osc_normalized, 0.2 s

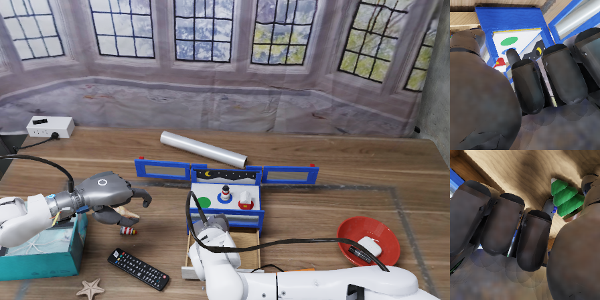R 494 49 37, -1 -20 -98, -100 8 -1, 35, tips -50 -138 237, -46 -183 236, -17 -140 136, 2 -141 135, 18 -144 125. L 537 220 150, 23 -34 -91, 81 -44 37, 32, tips -61 144 228, -59 185 227, -28 144 137, -6 148 132, 11 151 128. Camera -40 31 918, 72 -2 -69, 0 -100 3

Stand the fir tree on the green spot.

[-0.002, -0.007, -0.003, 0.008, 0.004, -0.002, 0.20, 0.000, 0.000, 0.000, 0.000, 0.000, 0.000, 0.000, 0.000, 0.000, 0.000, 0.000, 0.000, 0.000, 0.000, 0.000, 0.000, 0.000, 0.000, 0.000, 0.000, 0.000, 0.31, 0.000, 0.000, 0.000, 0.000, 0.000, 0.000, 0.000, 0.000, 0.000, 0.000, 0.000, 0.000, 0.000, 0.000, 0.000]
